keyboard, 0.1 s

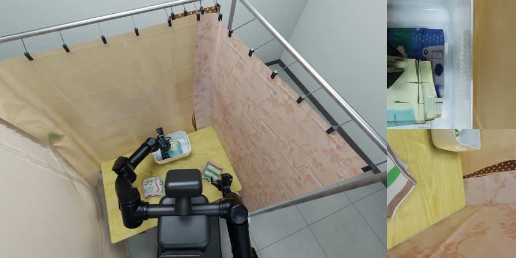R 185 1302 355, -13 56 82, 99 -1 16, 107. L -210 1385 592, 4 98 18, 95 -10 30, 9. Camera 1470, 0 87 49, 100 0 0

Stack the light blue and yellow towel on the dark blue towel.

L> a4 f3 s1 j1 x9
